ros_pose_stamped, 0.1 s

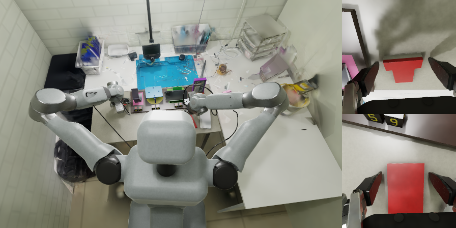R 455 -108 13, 25 10 -96, 38 -93 0, 81. L 519 338 12, 37 12 -92, -32 95 0, 81. Camera -187 -14 1140, 50 1 -87, 4 -100 1
right_pose: {position: {x: 0.4548, y: -0.1080, z: 0.0129}, orientation: {x: -0.972, y: -0.192, z: -0.131, w: 0.025}}
right_gripper: {position: 0.0805}
left_pose: {position: {x: 0.5186, y: 0.3382, z: 0.0115}, orientation: {x: -0.156, y: 0.968, z: 0.033, w: 0.195}}
left_gripper: {position: 0.0806}

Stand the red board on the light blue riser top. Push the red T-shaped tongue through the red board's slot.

right_pose: {position: {x: 0.4542, y: -0.1088, z: 0.0113}, orientation: {x: -0.972, y: -0.192, z: -0.130, w: 0.025}}
right_gripper: {position: 0.0759}
left_pose: {position: {x: 0.5201, y: 0.3381, z: 0.0116}, orientation: {x: -0.156, y: 0.967, z: 0.031, w: 0.198}}
left_gripper: {position: 0.0761}
